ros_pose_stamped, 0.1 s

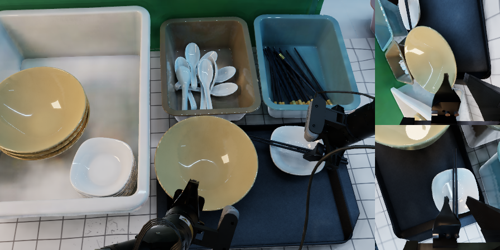R 360 -270 69, 13 38 -91, 94 -33 -1, 43. L 226 6 95, 53 -19 -83, -76 32 -56, 40. Camera 13 20 790, 50 -3 -87, -5 -100 0
right_pose: {position: {x: 0.3602, y: -0.2701, z: 0.0686}, orientation: {x: -0.799, y: -0.565, z: -0.166, w: 0.122}}
right_gripper: {position: 0.0426}
left_pose: {position: {x: 0.2256, y: 0.0056, z: 0.0954}, orientation: {x: -0.532, y: 0.794, z: -0.236, w: 0.174}}
left_gripper: {position: 0.0395}

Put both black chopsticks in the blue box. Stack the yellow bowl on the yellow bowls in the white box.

right_pose: {position: {x: 0.3673, y: -0.2592, z: 0.0432}, orientation: {x: -0.796, y: -0.569, z: -0.168, w: 0.118}}
right_gripper: {position: 0.0433}
left_pose: {position: {x: 0.2377, y: 0.0016, z: 0.0760}, orientation: {x: -0.539, y: 0.789, z: -0.242, w: 0.166}}
left_gripper: {position: 0.0384}
